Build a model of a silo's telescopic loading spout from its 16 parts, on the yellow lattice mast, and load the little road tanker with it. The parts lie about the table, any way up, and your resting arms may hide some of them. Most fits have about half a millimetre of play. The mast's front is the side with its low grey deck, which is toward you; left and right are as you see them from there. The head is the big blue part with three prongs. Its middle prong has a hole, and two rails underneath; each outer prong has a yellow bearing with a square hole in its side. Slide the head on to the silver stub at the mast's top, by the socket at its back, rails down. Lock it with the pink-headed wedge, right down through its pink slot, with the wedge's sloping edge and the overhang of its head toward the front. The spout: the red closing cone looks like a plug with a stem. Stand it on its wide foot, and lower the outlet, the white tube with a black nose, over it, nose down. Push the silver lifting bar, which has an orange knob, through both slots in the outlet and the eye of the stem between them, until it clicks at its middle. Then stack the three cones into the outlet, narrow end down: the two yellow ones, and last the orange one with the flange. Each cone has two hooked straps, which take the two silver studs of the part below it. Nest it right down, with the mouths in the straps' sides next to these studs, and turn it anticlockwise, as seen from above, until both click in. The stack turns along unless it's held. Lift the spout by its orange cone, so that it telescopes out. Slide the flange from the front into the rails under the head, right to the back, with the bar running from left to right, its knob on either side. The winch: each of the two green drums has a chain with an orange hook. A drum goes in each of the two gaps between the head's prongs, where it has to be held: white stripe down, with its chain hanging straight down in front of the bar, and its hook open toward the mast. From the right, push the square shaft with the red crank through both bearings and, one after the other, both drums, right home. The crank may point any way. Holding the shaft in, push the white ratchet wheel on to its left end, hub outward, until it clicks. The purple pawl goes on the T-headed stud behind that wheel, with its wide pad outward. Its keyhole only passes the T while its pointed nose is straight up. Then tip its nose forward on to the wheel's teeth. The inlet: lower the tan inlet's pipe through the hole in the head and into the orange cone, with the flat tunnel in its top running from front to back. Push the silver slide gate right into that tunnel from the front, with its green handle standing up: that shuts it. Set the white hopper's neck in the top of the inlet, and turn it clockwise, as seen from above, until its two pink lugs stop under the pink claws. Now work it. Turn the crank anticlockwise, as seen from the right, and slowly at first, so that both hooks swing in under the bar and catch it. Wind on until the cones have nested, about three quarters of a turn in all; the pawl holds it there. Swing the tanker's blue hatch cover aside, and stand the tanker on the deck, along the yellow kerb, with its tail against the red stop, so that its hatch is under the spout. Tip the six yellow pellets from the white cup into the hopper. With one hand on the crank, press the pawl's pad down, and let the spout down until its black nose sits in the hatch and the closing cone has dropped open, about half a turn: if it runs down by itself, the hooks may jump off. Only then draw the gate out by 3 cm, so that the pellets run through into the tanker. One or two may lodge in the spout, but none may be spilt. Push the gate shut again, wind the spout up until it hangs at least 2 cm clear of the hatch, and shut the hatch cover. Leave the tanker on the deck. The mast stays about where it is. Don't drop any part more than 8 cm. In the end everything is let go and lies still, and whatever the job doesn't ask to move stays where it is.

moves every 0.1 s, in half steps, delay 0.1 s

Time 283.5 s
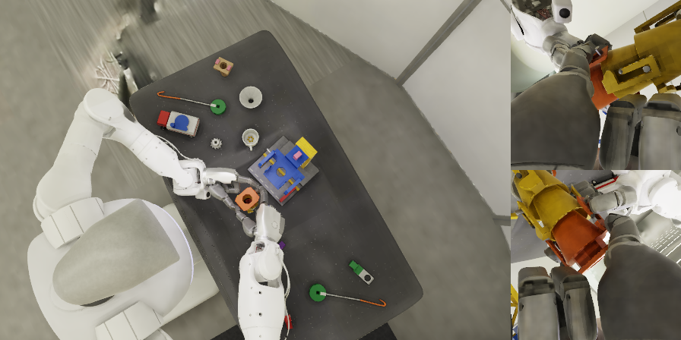C582 R493776264453576546424493435067e498713147 L492782266564508424576510565068e383752329

hold
hold
hold
hold
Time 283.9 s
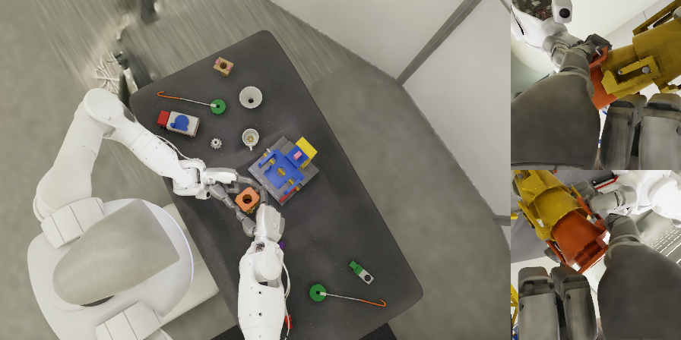C582 R493776264453576546424493435067e498713147 L492782266564508424576510565068e383752329

hold
hold
hold
hold
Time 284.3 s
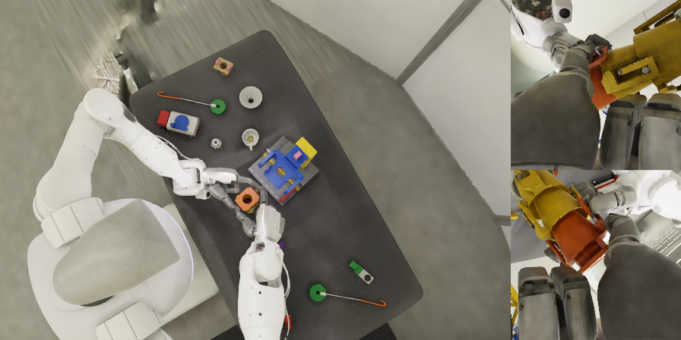C582 R493776264453576546424493435067e498713147 L492782266564508424576510565068e383752329

hold
hold
hold
hold
